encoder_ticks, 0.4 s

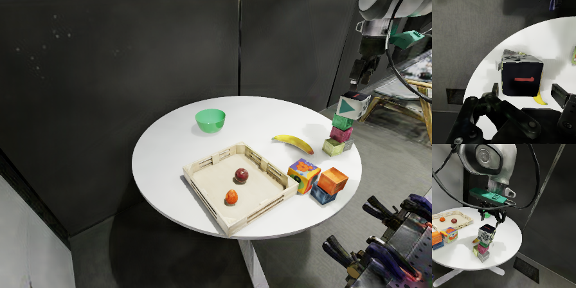R joints -7 12 -23 -115 6 125 -36, 507 -286 271, -1 1 -100, -6 100 1, 88. Camera 194 525 566, 69 -43 -59, -56 -82 -5
1966,2182,1783,737,2112,3471,1635,88

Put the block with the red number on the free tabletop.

1964,2226,1787,695,2141,3564,1613,88
